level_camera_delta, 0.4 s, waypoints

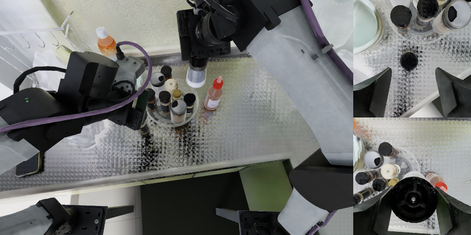R 58 352 353, -13 73 67, 98 0 18, 60. L -120 441 227, 34 74 58, 88 -4 -47, 69. Camera 618, 0 91 42, 100 0 0

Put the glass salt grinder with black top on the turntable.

R493507503503500501485 L496526503498498505501
